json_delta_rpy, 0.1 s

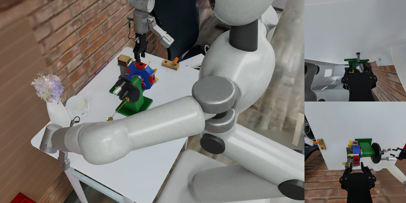R 413 -88 261, 4 0 -100, -2 100 0, 34. L 463 234 67, -2 -71 -70, 100 -3 0, 39. Camera -76 710 983, 32 -60 -73, -88 -47 0

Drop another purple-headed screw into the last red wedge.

{"left": {"position": {"x": 1.6, "y": -0.6, "z": -1.9}, "rotation": {"roll": 0.1, "pitch": 0.3, "yaw": 0.3}, "grip": 0.55}}
